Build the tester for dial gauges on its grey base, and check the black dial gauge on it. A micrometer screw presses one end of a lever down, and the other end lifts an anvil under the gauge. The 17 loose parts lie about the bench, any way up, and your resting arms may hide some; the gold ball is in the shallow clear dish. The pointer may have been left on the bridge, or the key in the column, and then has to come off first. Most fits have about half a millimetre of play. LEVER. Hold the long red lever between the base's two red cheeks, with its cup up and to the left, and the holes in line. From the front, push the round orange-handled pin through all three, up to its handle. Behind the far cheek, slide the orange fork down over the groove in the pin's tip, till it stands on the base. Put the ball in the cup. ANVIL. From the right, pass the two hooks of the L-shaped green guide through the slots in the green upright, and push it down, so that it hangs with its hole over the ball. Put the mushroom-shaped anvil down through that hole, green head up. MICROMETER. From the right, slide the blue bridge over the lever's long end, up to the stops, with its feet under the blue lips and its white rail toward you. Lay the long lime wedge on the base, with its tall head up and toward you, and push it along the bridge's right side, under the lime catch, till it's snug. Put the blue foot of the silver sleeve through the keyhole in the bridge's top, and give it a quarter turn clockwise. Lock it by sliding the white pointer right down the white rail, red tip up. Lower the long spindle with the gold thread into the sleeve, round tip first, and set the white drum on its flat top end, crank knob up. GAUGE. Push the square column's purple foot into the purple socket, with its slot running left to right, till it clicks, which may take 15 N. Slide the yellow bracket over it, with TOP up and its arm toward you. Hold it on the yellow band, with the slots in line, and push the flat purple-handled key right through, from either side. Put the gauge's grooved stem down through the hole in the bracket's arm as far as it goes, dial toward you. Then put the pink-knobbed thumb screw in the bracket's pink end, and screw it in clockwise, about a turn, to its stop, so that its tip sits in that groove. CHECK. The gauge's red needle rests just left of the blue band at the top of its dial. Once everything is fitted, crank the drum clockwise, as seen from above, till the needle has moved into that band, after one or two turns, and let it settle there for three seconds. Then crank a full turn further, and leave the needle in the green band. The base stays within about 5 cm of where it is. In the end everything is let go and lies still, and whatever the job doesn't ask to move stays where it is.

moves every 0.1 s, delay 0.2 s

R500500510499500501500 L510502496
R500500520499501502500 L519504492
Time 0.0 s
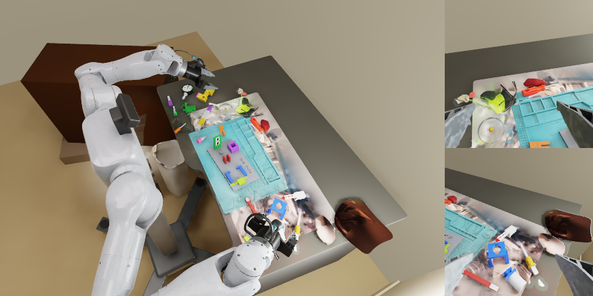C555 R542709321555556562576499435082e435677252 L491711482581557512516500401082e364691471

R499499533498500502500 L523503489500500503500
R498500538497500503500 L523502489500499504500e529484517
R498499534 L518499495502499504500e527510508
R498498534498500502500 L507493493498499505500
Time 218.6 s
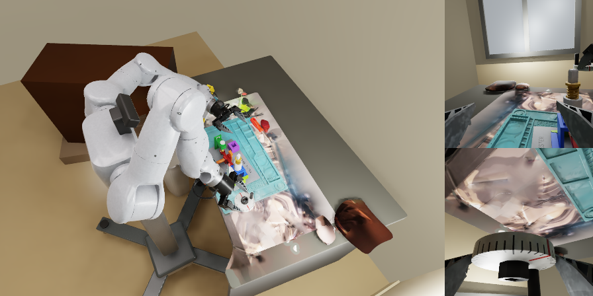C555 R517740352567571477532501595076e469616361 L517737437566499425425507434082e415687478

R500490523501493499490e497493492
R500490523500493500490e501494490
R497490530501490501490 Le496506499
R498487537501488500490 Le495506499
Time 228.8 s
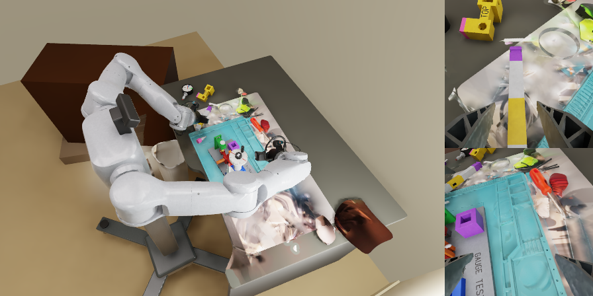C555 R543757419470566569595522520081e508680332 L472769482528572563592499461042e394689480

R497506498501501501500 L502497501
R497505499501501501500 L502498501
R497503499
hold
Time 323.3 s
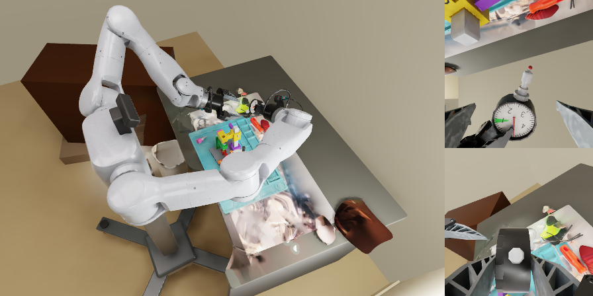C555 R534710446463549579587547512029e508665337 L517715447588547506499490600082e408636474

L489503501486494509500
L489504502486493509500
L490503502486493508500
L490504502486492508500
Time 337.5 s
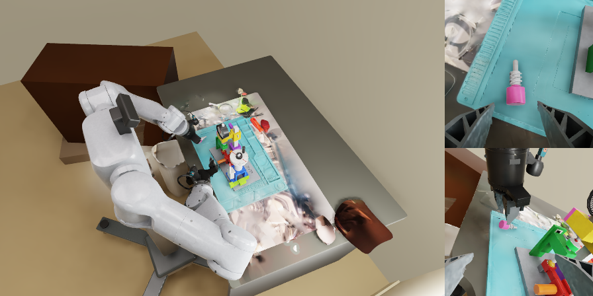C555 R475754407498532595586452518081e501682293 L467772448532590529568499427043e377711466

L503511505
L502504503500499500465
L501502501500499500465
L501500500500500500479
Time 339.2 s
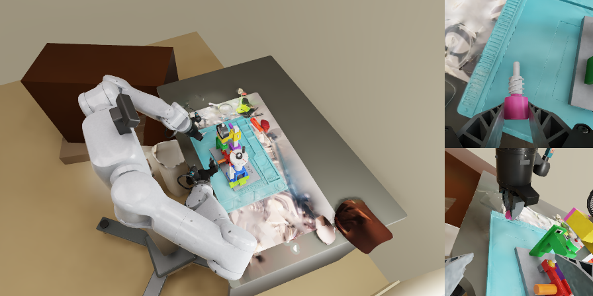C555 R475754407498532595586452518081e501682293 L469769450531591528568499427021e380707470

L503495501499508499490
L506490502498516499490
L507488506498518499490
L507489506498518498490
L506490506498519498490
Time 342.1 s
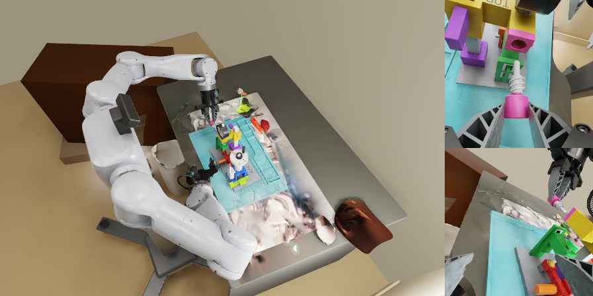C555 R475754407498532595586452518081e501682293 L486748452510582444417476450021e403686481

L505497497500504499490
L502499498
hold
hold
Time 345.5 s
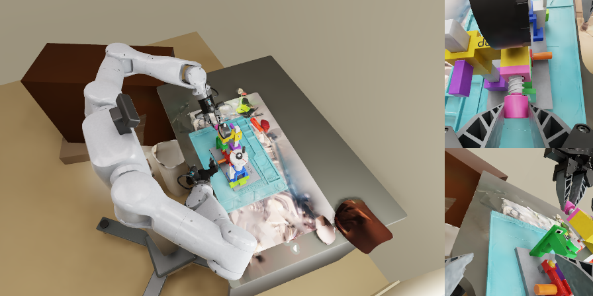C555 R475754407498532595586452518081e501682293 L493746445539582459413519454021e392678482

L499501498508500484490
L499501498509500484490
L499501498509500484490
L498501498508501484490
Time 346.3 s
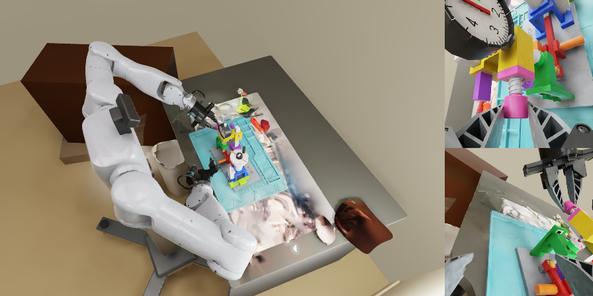C555 R475754407498532595586452518081e501682293 L494745446576562478435568467021e376675480

L498501498508500484490
L498501497509500484490
L498501498509500485490
L498502497508501485490
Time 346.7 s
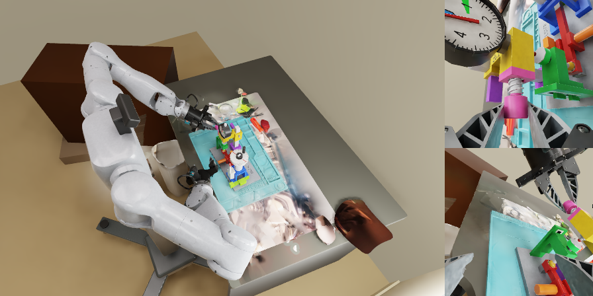C555 R475754407498532595586452518081e501682293 L495744446589543485454586477021e374676479

L499502498508501484490
L499502497508501484490
L499501497508500484490
L499501497508500484490
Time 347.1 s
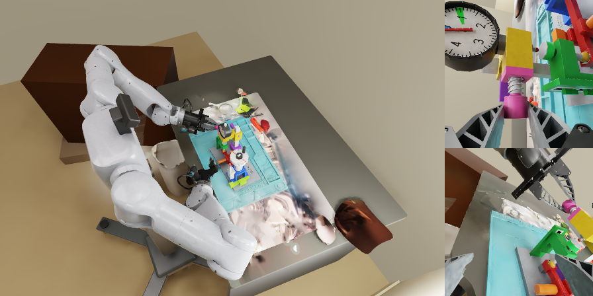C555 R475754407498532595586452518081e501682293 L495743446597523489476597490021e376680479

L499501496509501484490
L499501496509501484490
L498501496508501484490
L498501496508501483490
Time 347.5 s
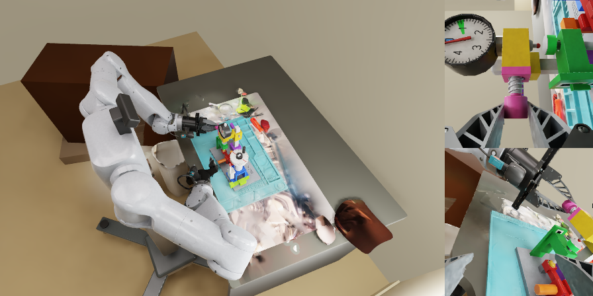C555 R475754407498532595586452518081e501682293 L495742446600500491500600503021e381687479

L499501495509501483490
L499503495505501491490
L500503496
L499501497
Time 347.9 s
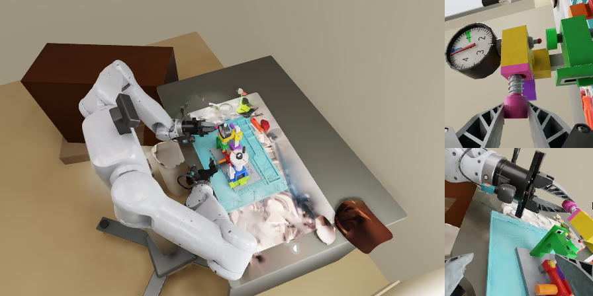C555 R475754407498532595586452518081e501682293 L494741446597479489523596515021e386695477

L499502497
L499502497
L499501497
L499501497
L499501497
L499501497
L499501499
L498502501498501499490
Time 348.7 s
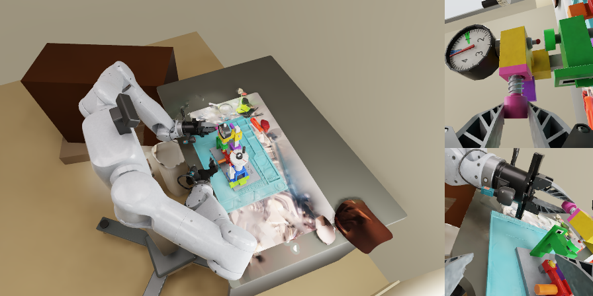C555 R475754407498532595586452518081e501682293 L495742446597478488524596515021e387696477

L498502500
hold
hold
hold
L499500501
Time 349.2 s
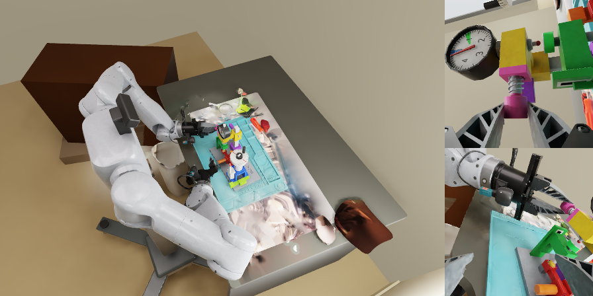C555 R475754407498532595586452518081e501682293 L494742446597477488525596513021e387697477

L497501502500499501490
L498501501
hold
L500500500
L500500499
L500501499
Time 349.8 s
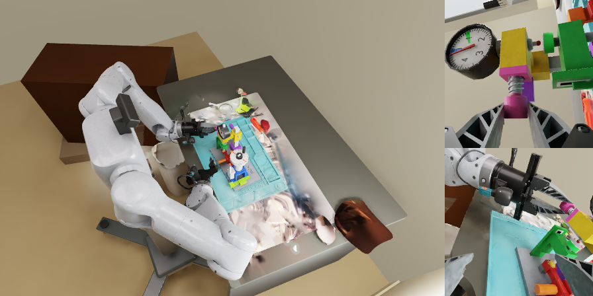C555 R475754407498532595586452518081e501682293 L494742446597477488524596513021e387697477

L500501499
L501500498
L501500497
L501500497
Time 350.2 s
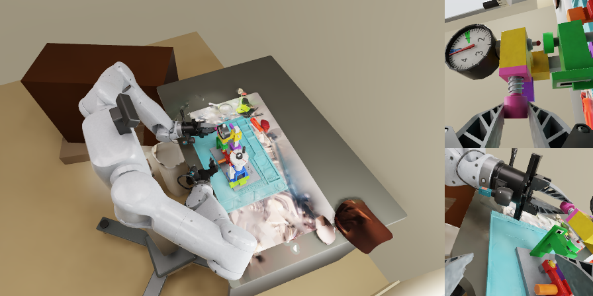C555 R475754407498532595586452518081e501682293 L494742445597477488524596513021e387697477

L501500497
L502500497
L502500497
hold
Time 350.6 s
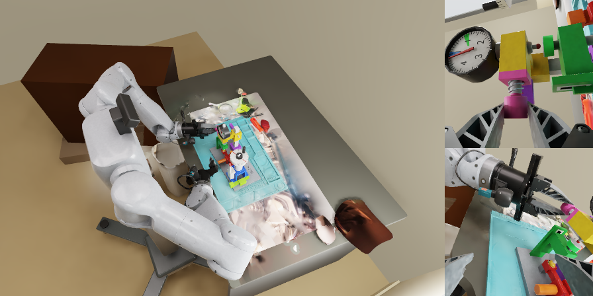C555 R475754407498532595586452518081e501682293 L494742445597478489524596513021e387697477

hold
hold
hold
L500500499500500500518
L500500499500500500518
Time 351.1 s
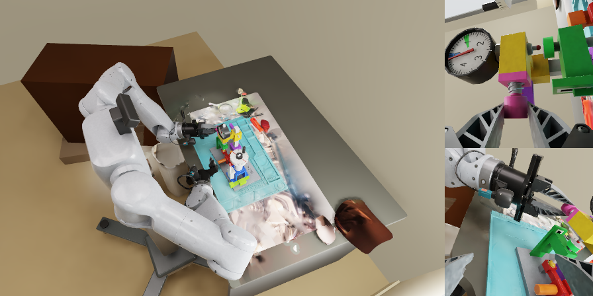C555 R475754407498532595586452518081e501682293 L495742444597478489524596513021e387697477

L500500500500500500514
L500501502
hold
hold
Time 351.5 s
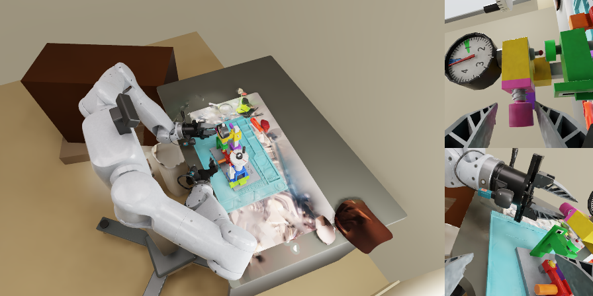C555 R475754407498532595586452518081e501682293 L495742443597477488524596513037e387697477

hold
L500501501495501506500
L501502501490502512500
L501497501489503514500
L501496502489504513500
L501496502488503513500
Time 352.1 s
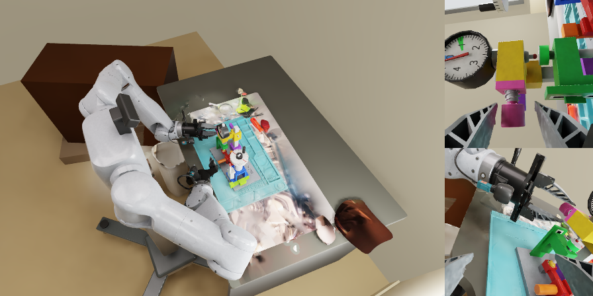C555 R475754407498532595586452518081e501682293 L495744443599489488512599503037e385694478

L502496502488503514500
L502494501489503513500
L502494503489503512500
L502494502488503513500
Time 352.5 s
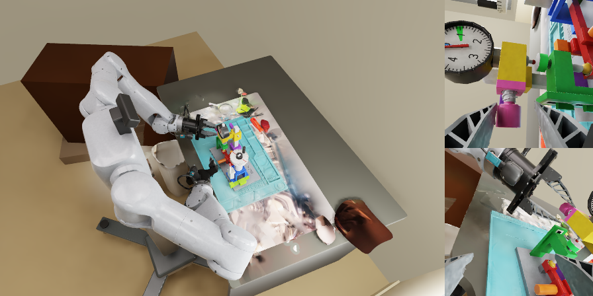C555 R475754407498532595586452518081e501682293 L494746443598508483489598486037e380686479

L502494502489503513500
L502494502489503513500
L502495502489503513500
L502495502489504513500
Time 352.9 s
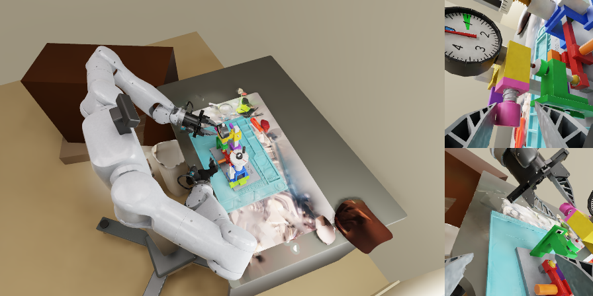C555 R475754407498532595586452518081e501682293 L494746443593526475467590470038e376680480

L503495502489504513500
L503495503489503513500
L503495503489503513500
L503496503489503513500
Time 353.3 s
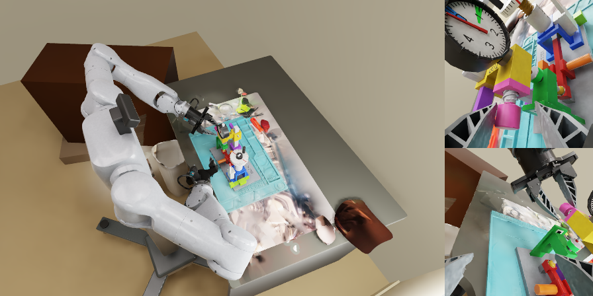C555 R475754407498532595586452518081e501682293 L494746442584540464447574458038e376677480

L503496503490503513500
L503496502489503513500
L504496501489503513500
L504497501489503513500
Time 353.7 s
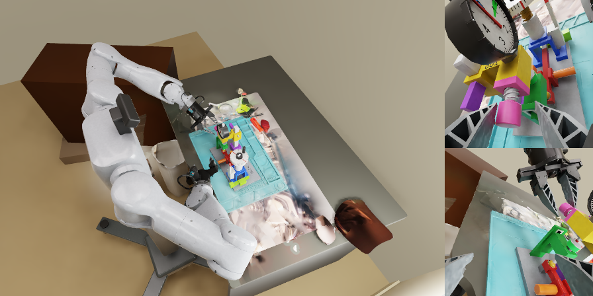C555 R475754407498532595586452518081e501682293 L493746442572550453431552450038e378677480

L503497501489503513500
L503497502489503513500
L504497501489503513500
L504497501489503513500
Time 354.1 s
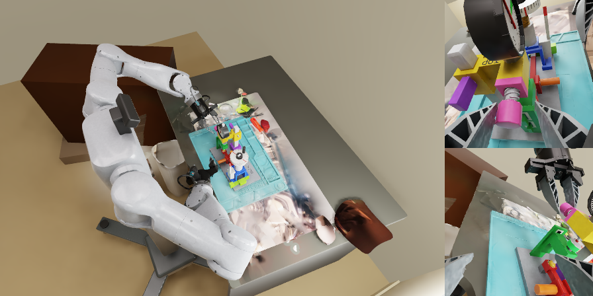C555 R475754407498532595586452518081e501682293 L493746441559555441420527447038e384679481

L504496501488503513500
L504496501488503514500
L504497501489503514500
L504497500489503513500
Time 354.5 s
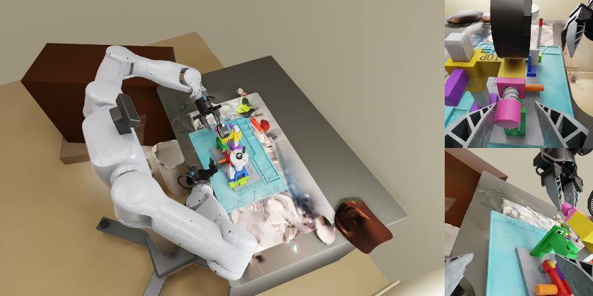C555 R475754407498532595586452518081e501682293 L492746441543555428414500448038e392681482

L504497501488503513500
L504498501493502508500
L505499501
L502498500
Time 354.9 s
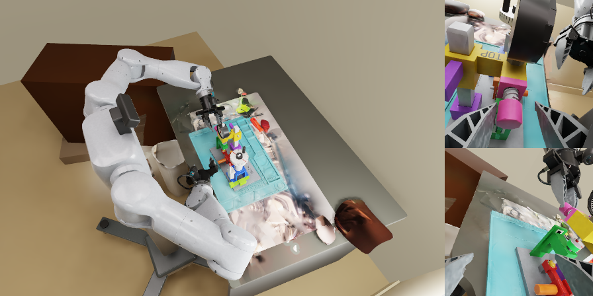C555 R475754407498532595586452518081e501682293 L492746441529550418415475454038e402685481

L502498501
L502498501
L501498500
hold
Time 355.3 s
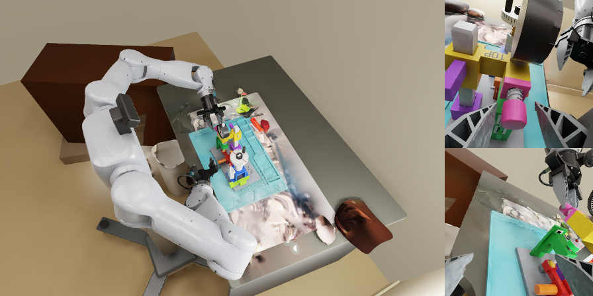C555 R475754407498532595586452518081e501682293 L492746441529549418415474455038e404685481

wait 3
L500501500498501497500
L500502501495503495500
L499504501496502497470
L499506500498500500470
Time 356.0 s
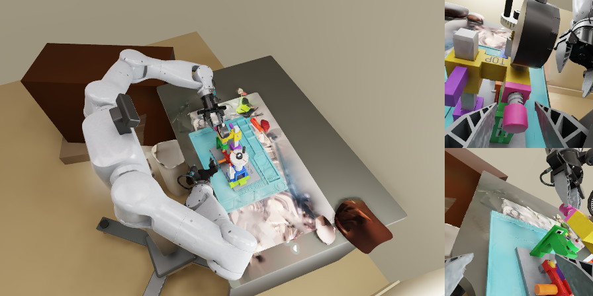C555 R475754407498532595586452518081e501682293 L493745441529547417413477457038e404685481

L498503499499500501482
L498503499500500501486
L499503499500500500486
L499503499500500500486
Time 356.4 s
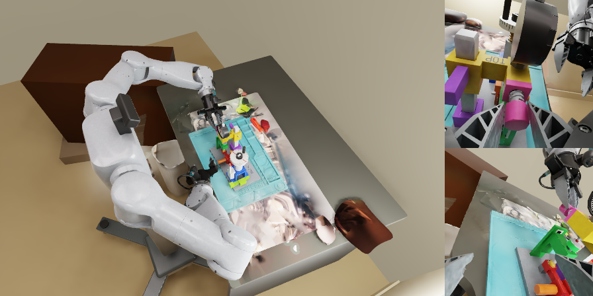C555 R475754407498532595586452518081e501682293 L493745442529544415412477458023e405686480

L500503500505499494490
L501502500511499489490
L500503500511499486490
L500503500510499484490
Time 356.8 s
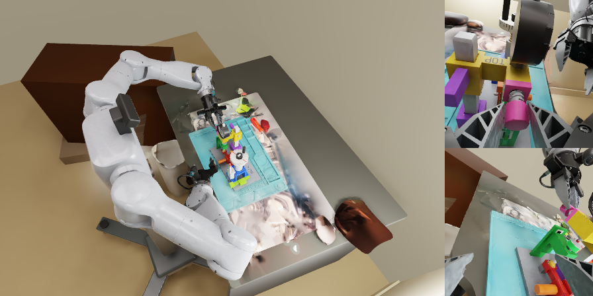C555 R475754407498532595586452518081e501682293 L493745441532546417411484457023e403686481

L500503500509499484490
L500503500509499484490
L500503500509499484490
L499503501508499484490
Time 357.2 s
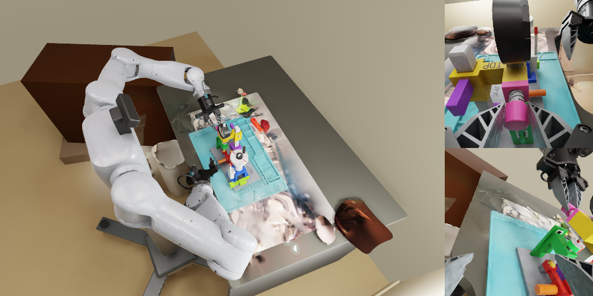C555 R475754407498532595586452518081e501682293 L494745442544548424411512456023e395683482

L499503501508499484490
L499503501508499485490
L499503500508499485490
L499503500509499484490
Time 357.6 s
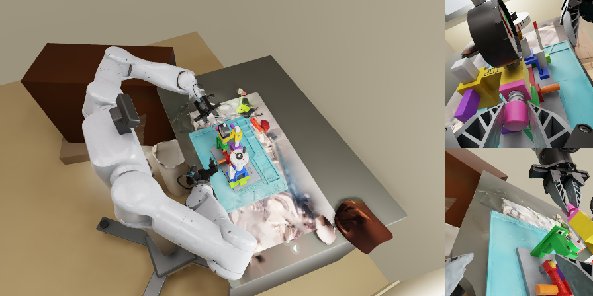C555 R475754407498532595586452518081e501682293 L495745442556544430418539459023e389682481

L499503500509499484490
L499503500508499485490
L499503501508499485490
L499503501508499485490
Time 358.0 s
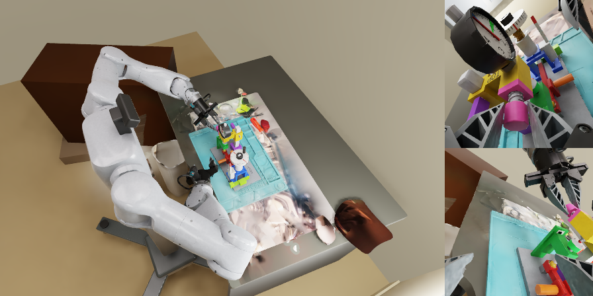C555 R475754407498532595586452518081e501682293 L496744442567537436431564465023e384681481

L499502501508499485490
L499502501508499485490
L499502501508499484490
L499502500508499484490
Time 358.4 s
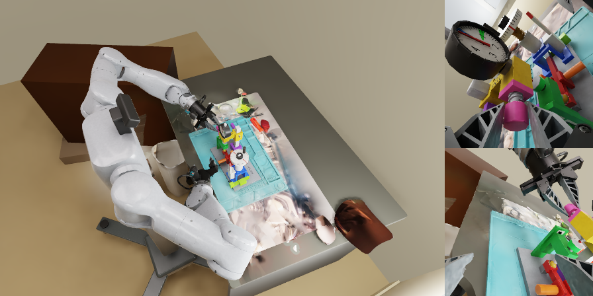C555 R475754407498532595586452518081e501682293 L496744442575527440449582474023e382682480

L499502500508499485490
L500502500508499484490
L500501500508499484490
L500501500508500484490
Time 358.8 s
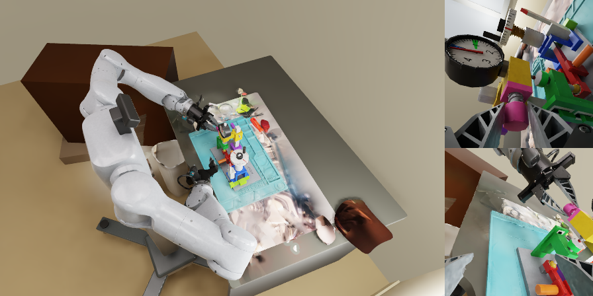C555 R475754407498532595586452518081e501682293 L496743442581515443471594484023e382684480

L500501500508500484490
L500501500508499484490
L500501499508499484490
L500500499508500484490
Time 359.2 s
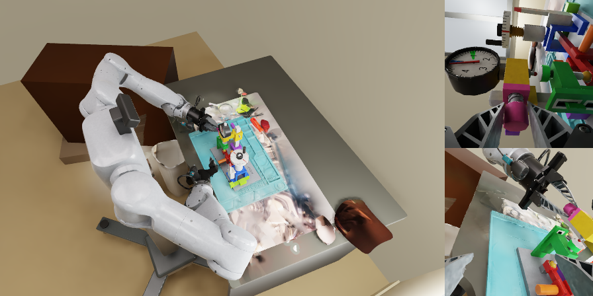C555 R475754407498532595586452518081e501682293 L496743442583502445495600496023e384689479

L500500500508500484490
L500500500508499483490
L500500499508499483490
L500499499508500484490
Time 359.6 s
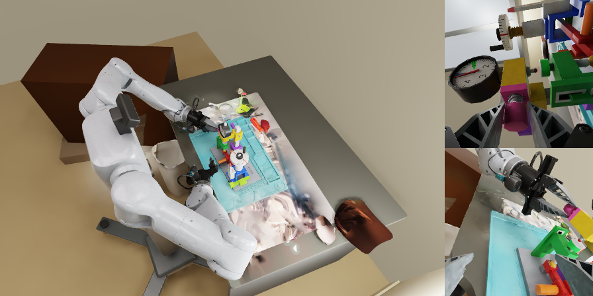C555 R475754407498532595586452518081e501682293 L496743442582489444519598508022e387694478

L500499500508500484490
L500499500508500483490
L500499499505500490490
L501499499501500497490
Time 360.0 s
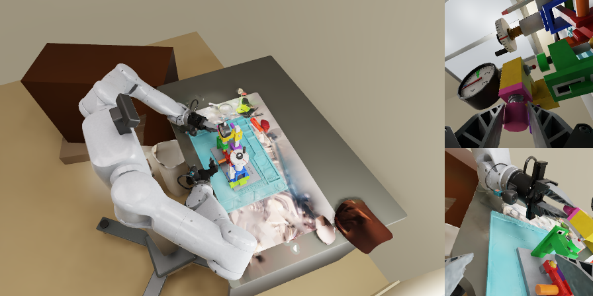C555 R475754407498532595586452518081e501682293 L496742442578476442542589520022e391699476

hold
hold
L500499500500500499517
L500499500500500499517
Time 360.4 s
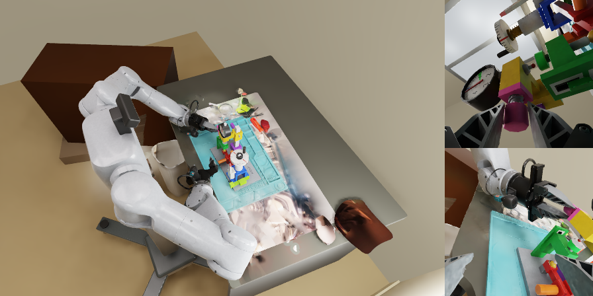C555 R475754407498532595586452518081e501682293 L496742442577473442546586522022e393701475

L500500500500500500513
hold
hold
hold
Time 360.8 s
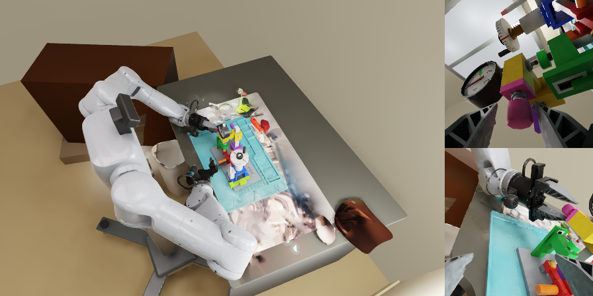C555 R475754407498532595586452518081e501682293 L496742442577472442547585522037e393701475

hold
L500501500496500507500
L500501501493500514500
L500499501492500517500
L501497502492500516500
L502495502492500515500
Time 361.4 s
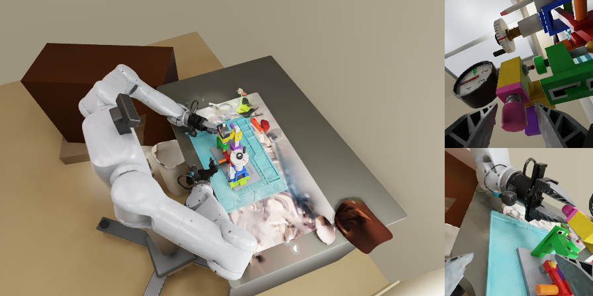C555 R475754407498532595586452518081e501682293 L496744442580480444534593516037e390699476

L501496502492500516500
L501495501492501516500
L502495501492501515500
L502495502492500515500
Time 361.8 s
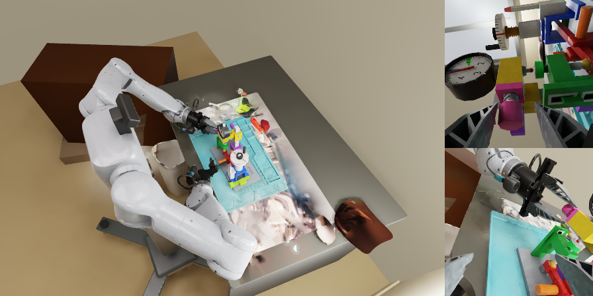C555 R475754407498532595586452518081e501682293 L496745442583494445509600504037e386693478

L502495502492500515500
L502495502493500515500
L502495502493500515500
L502494502492501515500
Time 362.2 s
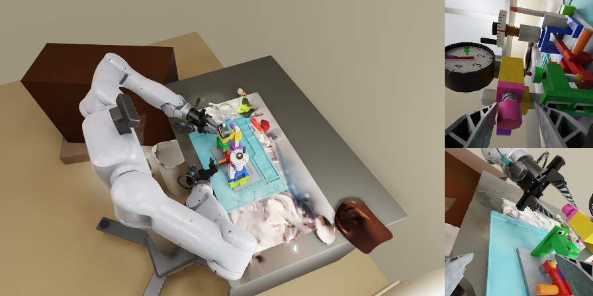C555 R475754407498532595586452518081e501682293 L496746442583509445484598491037e383687479

L503494502492501515500
L503494503493500515500
L503493502493500515500
L503493502492500515500
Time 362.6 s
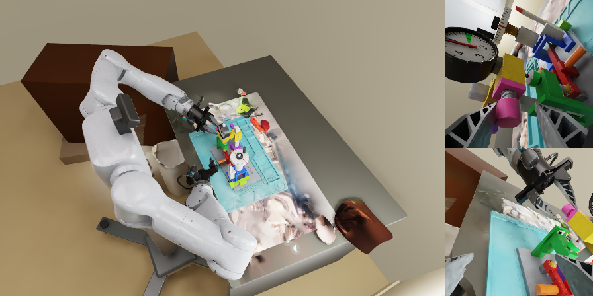C555 R475754407498532595586452518081e501682293 L495746442579522442460589480037e382684480

L503493502492500515500
L503494502492500515500
L503495503493500515500
L504495503493500515500
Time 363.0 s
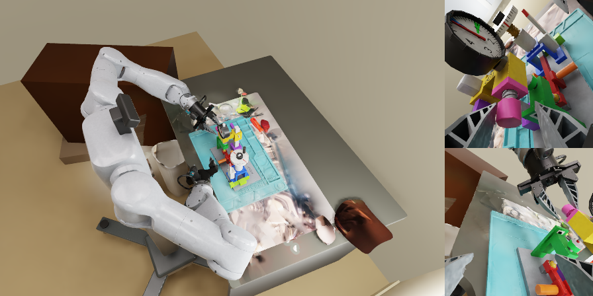C555 R475754407498532595586452518081e501682293 L495746442571534439439573470037e383682481

L504494502492500515500
L504494502492500515500
L504495502493500515500
L505495502493501515500
